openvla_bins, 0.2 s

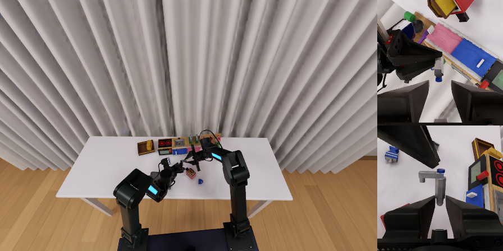R -18 233 1007, -77 39 50, -24 -91 34, 14. L -58 240 961, 39 -44 81, -76 34 55, 31. Camera 1016, 0 -68 -73

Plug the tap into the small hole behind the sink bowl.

125 126 127 123 134 138 0 129 129 129 128 128 128 93
